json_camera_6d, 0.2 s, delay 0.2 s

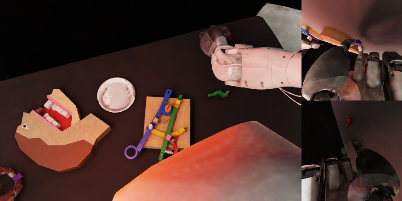R 243 -233 894, 45 -43 78, 62 78 8, 26, tips -53 -75 197, -49 -109 197, -28 -77 96, -8 -81 89, 9 -88 81. L -410 237 725, 26 -8 96, -77 -61 16, 12, tips -49 82 191, -48 104 192, -29 79 95, -10 81 92, 9 87 82. Camera 801, 0 -37 -93
{"right": {"position": [0.243, -0.233, 0.894], "rotation": [0.647, -0.449, -0.616, 0.618, 0.782, 0.078], "gripper": 0.026, "thumb": [-0.053, -0.075, 0.197], "index": [-0.049, -0.109, 0.197], "middle": [-0.028, -0.077, 0.096], "ring": [-0.008, -0.081, 0.089], "little": [0.009, -0.088, 0.081]}, "left": {"position": [-0.410, 0.237, 0.725], "rotation": [-0.578, 0.785, 0.221, -0.773, -0.614, 0.160], "gripper": 0.012, "thumb": [-0.049, 0.082, 0.191], "index": [-0.048, 0.104, 0.192], "middle": [-0.029, 0.079, 0.095], "ring": [-0.010, 0.081, 0.092], "little": [0.009, 0.087, 0.082]}}

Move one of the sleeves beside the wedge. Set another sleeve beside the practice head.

{"right": {"position": [0.247, -0.236, 0.887], "rotation": [0.898, -0.217, -0.383, 0.289, 0.947, 0.141], "gripper": 0.028, "thumb": [-0.053, -0.075, 0.197], "index": [-0.049, -0.109, 0.197], "middle": [-0.028, -0.077, 0.096], "ring": [-0.008, -0.081, 0.089], "little": [0.009, -0.088, 0.081]}, "left": {"position": [-0.410, 0.237, 0.725], "rotation": [-0.578, 0.785, 0.222, -0.773, -0.614, 0.160], "gripper": 0.000, "thumb": [-0.049, 0.082, 0.191], "index": [-0.048, 0.104, 0.192], "middle": [-0.029, 0.079, 0.095], "ring": [-0.010, 0.081, 0.092], "little": [0.009, 0.087, 0.082]}}
